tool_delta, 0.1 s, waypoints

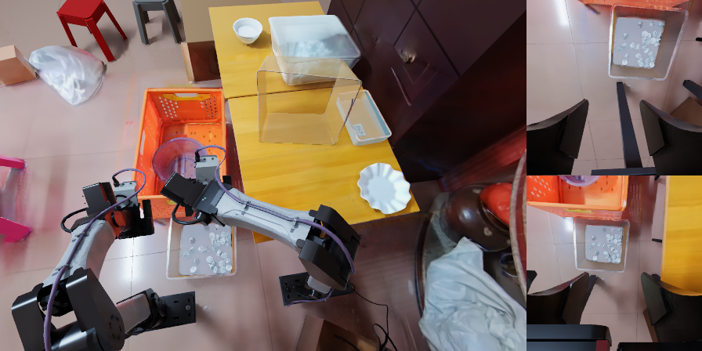R -98 732 250, -9 83 55, 99 2 13, 75. L -320 822 190, -2 93 36, 99 -4 14, 73. Camera 844, 7 90 42, 100 -8 0

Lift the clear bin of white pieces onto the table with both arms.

R417481592501503505493 L475490592499508502494
